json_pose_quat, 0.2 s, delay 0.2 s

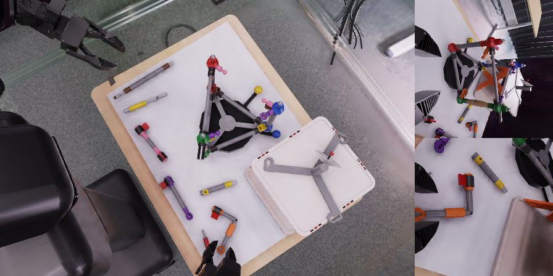R 271 -269 69, 49 42 -76, 52 -85 -14, 38. L 296 302 268, 55 -70 -45, -79 -62 0, 46. Camera 270 -193 1102, 13 21 -97, 85 -53 0
{"right": {"position": [0.271, -0.269, 0.069], "rotation": [0.154, -0.910, -0.231, -0.307], "gripper": 0.038}, "left": {"position": [0.296, 0.302, 0.268], "rotation": [0.230, 0.766, -0.371, 0.472], "gripper": 0.046}}

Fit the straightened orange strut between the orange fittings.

{"right": {"position": [0.265, -0.277, 0.061], "rotation": [0.125, -0.909, -0.238, -0.317], "gripper": 0.039}, "left": {"rotation": [0.231, 0.766, -0.372, 0.472], "gripper": 0.047}}
